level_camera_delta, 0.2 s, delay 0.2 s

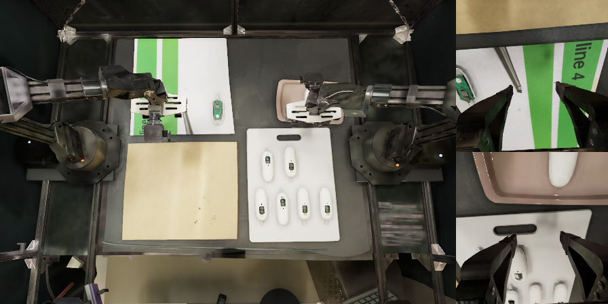R 237 918 294, 0 100 -1, 100 0 0, 56. L -185 895 318, 2 100 -1, -100 2 -1, 56. Camera 986, 0 98 22, 100 0 0

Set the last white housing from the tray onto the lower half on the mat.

R535502601500505501501 L442499476500500502501
